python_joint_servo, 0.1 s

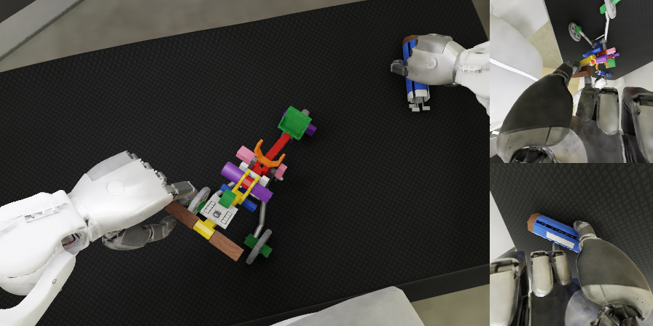R joints 89 -36 -57 38 -117 -43 15, 591 -403 27, 43 -28 -86, -63 -77 -6, 56, tips -50 -65 199, -47 -132 200, -20 -77 100, 0 -78 94, 18 -84 82. L joints 133 -70 -45 118 -90 3 24, 363 129 277, -6 -35 -94, 71 -67 21, 16, tips -41 84 191, -41 109 192, -22 77 101, -3 78 96, 16 84 85. Camera 239 62 940, 25 -6 -97, -24 -97 0
right.servo_j([1.553, -0.637, -0.999, 0.661, -2.046, -0.747, 0.264])
right.gripper.move(0.056)
right.move_thumb(-0.050, -0.065, 0.199)
right.move_index(-0.047, -0.132, 0.200)
right.move_middle(-0.020, -0.077, 0.100)
right.move_ring(0.000, -0.078, 0.094)
right.move_little(0.018, -0.084, 0.082)
left.servo_j([2.314, -1.227, -0.789, 2.055, -1.572, 0.054, 0.418])
left.gripper.move(0.016)
left.move_thumb(-0.041, 0.084, 0.191)
left.move_index(-0.041, 0.109, 0.192)
left.move_middle(-0.022, 0.077, 0.101)
left.move_ring(-0.003, 0.078, 0.096)
left.move_little(0.016, 0.084, 0.085)

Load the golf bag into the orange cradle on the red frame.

right.servo_j([1.543, -0.632, -0.996, 0.648, -2.042, -0.751, 0.270])
right.gripper.move(0.057)
left.gripper.move(0.000)
left.move_thumb(-0.041, 0.083, 0.191)
